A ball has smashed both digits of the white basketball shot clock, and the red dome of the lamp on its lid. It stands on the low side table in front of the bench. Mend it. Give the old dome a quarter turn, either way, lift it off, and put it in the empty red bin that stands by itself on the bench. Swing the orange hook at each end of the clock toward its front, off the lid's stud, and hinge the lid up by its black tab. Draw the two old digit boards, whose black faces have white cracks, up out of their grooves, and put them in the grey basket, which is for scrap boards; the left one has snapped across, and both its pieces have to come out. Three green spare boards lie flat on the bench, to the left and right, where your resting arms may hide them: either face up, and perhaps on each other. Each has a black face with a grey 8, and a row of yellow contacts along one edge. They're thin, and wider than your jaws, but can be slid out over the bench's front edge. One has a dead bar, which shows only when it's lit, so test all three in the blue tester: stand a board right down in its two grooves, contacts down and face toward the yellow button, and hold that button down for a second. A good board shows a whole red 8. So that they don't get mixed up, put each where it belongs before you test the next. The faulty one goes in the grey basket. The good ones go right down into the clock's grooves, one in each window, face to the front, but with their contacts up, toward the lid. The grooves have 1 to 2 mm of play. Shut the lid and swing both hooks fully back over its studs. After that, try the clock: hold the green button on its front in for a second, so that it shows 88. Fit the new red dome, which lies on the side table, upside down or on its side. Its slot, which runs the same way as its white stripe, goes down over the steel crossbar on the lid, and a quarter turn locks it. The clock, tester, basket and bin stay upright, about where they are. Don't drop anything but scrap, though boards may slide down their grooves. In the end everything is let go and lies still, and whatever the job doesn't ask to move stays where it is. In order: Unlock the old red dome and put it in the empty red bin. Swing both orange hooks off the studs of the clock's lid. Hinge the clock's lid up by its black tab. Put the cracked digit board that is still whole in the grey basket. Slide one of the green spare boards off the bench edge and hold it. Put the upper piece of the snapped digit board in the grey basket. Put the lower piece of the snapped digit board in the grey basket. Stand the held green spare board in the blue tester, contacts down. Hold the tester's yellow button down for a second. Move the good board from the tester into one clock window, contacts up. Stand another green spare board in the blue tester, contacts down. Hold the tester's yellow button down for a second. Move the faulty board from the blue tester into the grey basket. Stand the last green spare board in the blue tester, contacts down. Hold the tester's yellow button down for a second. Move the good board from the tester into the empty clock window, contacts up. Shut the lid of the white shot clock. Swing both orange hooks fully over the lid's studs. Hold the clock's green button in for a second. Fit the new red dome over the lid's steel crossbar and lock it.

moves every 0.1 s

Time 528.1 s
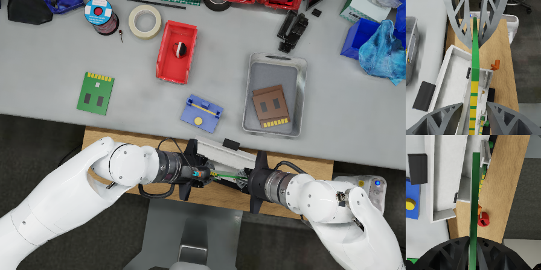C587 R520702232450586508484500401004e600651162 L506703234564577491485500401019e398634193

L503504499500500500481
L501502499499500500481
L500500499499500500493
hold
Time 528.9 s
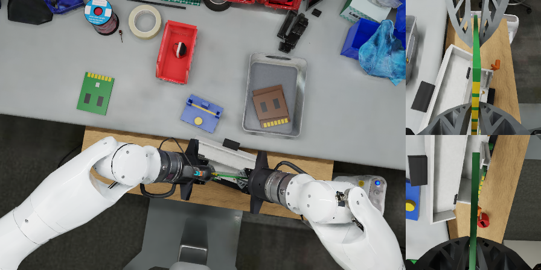C587 R520702232451587508484500401004e599650162 L506704234563577490485500401005e398634194

R500500501500500500524
R500500500500500500524
R500500500499500500517
hold
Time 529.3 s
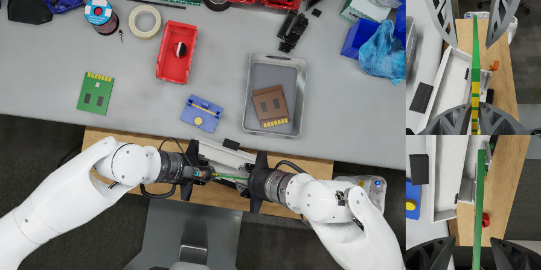C587 R520702232450587508485500401027e599650162 L506704234564576490485499401005e398634194

hold
hold
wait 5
R510484498
R519467497
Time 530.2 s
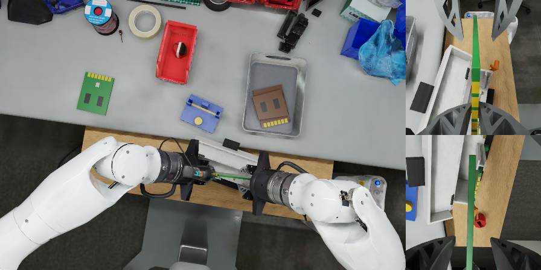C587 R522698231451587506485498401027e600651161 L506704234564577490485500401004e397635194

R519469505504501513500 L492514503499500495496
R515482509506501527500 L484528506498500489496
R515496511505502535500 L477535516492497479496
R511501512505502537500 L479531524490497470496
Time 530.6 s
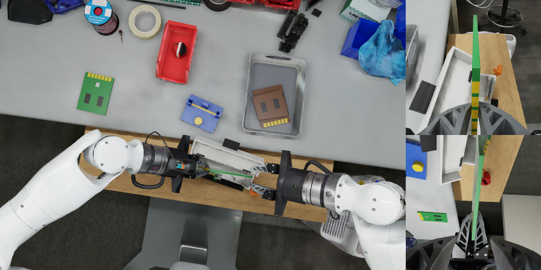C587 R527690234421560512486501401027e605660152 L502712238579559487483500401004e390646195

R509505513505502538500 L482516531488496468496
R508508513504502538500 L487501531487496468496
R507513515503501535500 L494481526491496467496
R505517516503500532500 L495475519493497467496
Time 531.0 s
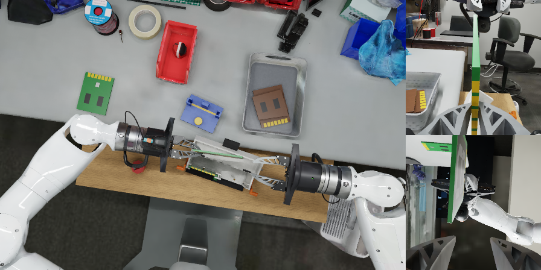C587 R529689239402509515486502401027e607671150 L498706249598513485486496401004e388663200

R502516510500500518500 L494474499497499469496
R501514503498501504500 L493482485500500472496
L495492486499500485496
L497502496498500496496e496510497
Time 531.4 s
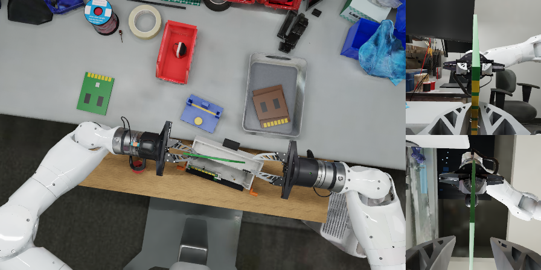C587 R529693241401500515485500401027e607673153 L497699246597483485485500401004e387672201

L499500500e498505498
hold
hold
hold
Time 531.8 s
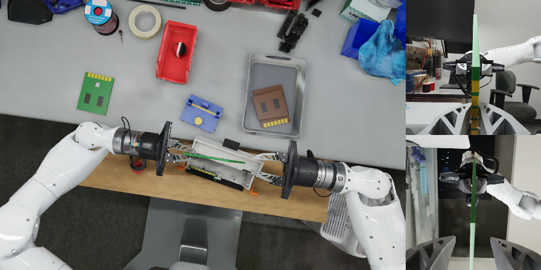C587 R529693241401500515485500401027e607673153 L496699246597482485485500401004e387673201

hold
R489498502
R478497504
R472498502499499500491
R474499501499499500491
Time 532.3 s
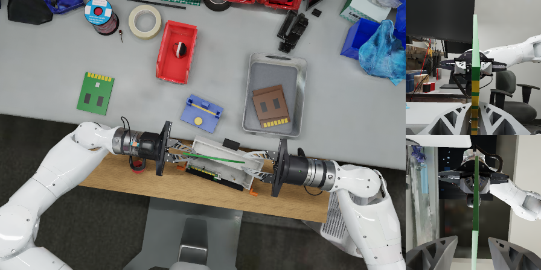C587 R521692242401500516484500401021e606673155 L496699246597482485485500401004e387673201

R481500501500499500494
R487500500
R494500500500500500482
R497500500499500500482
